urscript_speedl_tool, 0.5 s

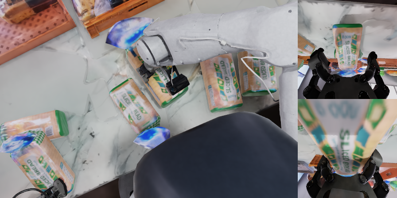R 22 876 256, 0 100 1, -83 0 -56, 108. L -342 897 -166, -7 96 26, -89 6 -46, 119. Camera 1072, 0 99 17, 100 0 0

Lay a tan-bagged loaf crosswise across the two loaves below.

speedl(in_tool([0.003, -0.001, 0.046, 0.00, 0.00, 0.00]), a=5) # right
rq_move(85) # right
speedl(in_tool([-0.033, -0.002, 0.019, -0.04, 0.03, -0.01]), a=5) # left
rq_move(0) # left
